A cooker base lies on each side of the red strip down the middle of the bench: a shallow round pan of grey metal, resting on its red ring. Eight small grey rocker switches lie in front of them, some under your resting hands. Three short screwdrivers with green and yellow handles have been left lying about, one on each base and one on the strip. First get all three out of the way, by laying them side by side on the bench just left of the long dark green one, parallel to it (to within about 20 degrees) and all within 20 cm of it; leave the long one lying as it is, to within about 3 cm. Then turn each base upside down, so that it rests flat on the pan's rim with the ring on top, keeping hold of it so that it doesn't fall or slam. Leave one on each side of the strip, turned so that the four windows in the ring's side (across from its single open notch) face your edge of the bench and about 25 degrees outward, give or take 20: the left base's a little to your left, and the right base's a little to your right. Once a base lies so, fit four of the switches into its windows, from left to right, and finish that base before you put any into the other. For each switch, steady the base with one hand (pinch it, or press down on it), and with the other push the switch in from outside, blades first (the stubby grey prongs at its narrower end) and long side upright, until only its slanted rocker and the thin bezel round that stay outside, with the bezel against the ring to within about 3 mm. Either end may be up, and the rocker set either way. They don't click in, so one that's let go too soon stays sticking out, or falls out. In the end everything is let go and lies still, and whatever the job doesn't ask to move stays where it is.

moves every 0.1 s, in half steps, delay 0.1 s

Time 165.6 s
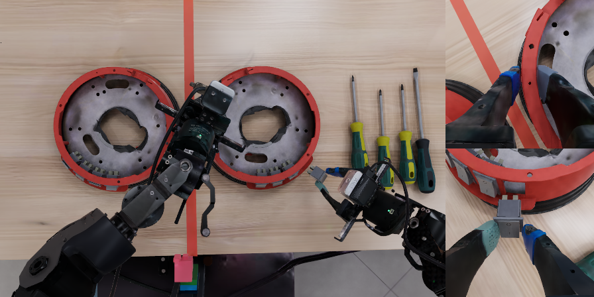C591 R551687237438569537554503584024e579609184 L501687272522575563590510457013e452631205

L503516482492502500490
L503516482492502500490
L501516482492500500490
L503516482492502500490
L503516484492502500490
L503516482492500500490
R496500506504500508490 L503516482492502500490
R492498510507500516490 L501516482492502502490
R492502510505500514490 L503516482492502500490
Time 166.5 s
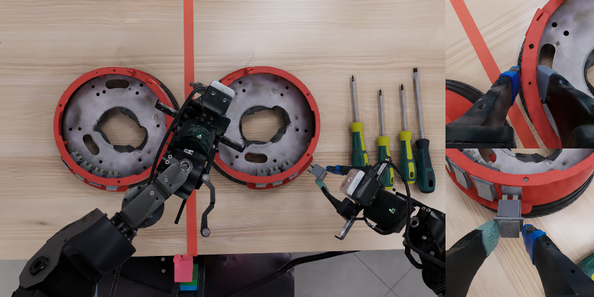C591 R551686239435565540554503584024e579610184 L501687272522575563590510457013e452631205

R492504506502500506490 L503516482492500500490
R492504504 L503516482492502502490
R492502504 L501516482492502502490
R492500504e499494514 L503516482492502500490
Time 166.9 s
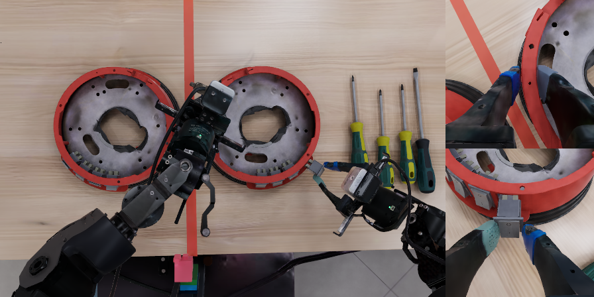C591 R550687240433562541554503584024e577612186 L501687272522575563590510457013e452631205

R492502504e501492516 L503516482492502500490
R494500504 L503516482492502500490
R496500506 L503516482492502500490
R494506500 L503516482492502500490
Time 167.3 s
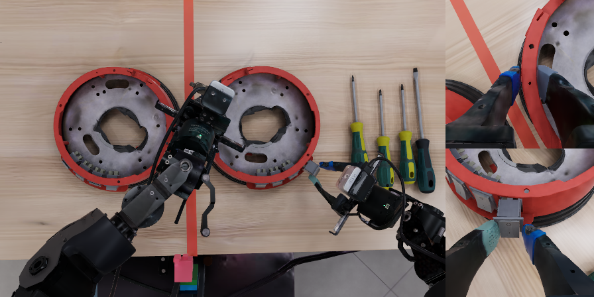C591 R548688240433563540554504584024e577611187 L501687272522575563590510457013e452631205

R494506498 L503516482492502500490
R494504498 L503516482492502500490
R496500504 L503516482492502500490
R498494508 L503516482492502500490
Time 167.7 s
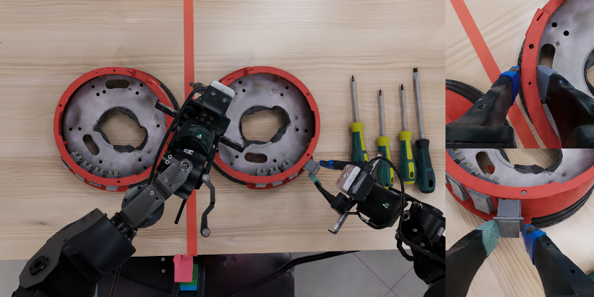C591 R548688241434563540554503584024e577611188 L501687272522575563590510457013e452631205

R498494508 L503516482492502500490
R500494508 L503516482492502500490
R498494510 L503516482492502500490
R494496510506504504490 L503516482492502500490
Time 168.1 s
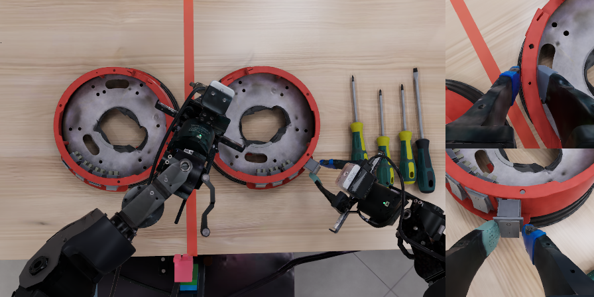C591 R549688241434564539554504584024e577612188 L501687272522575563590510457013e452631205

R490498510510510508490 L503516482492502500490
R486502507513514513490 L503516482492502500490
R484504505513516513490 L503516482492502500490
R486504503508512510490 L505516480492502500490
